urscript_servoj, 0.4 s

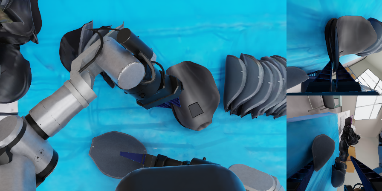R joints -3 -46 59 -109 42 -9 -127, 189 42 69, 27 90 -34, 9 33 94, 103. L joints -55 20 -47 -74 75 75 32, 317 -86 71, -19 -50 -84, 22 -86 46, 12. Camera 146 13 1132, 19 -1 -98, -7 -100 0
servoj([-0.0445, -0.7949, 1.0332, -1.9045, 0.7352, -0.1557, -2.2147]) # right
rq_move(1) # right
servoj([-0.9565, 0.3487, -0.8219, -1.2941, 1.3123, 1.3136, 0.5553]) # left
rq_move(225) # left

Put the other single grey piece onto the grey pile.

servoj([-0.0724, -0.8069, 1.0585, -1.9240, 0.7316, -0.1255, -2.1935]) # right
rq_move(184) # right
servoj([-0.9727, 0.4068, -0.7914, -1.3644, 1.3471, 1.3650, 0.5235]) # left
rq_move(170) # left
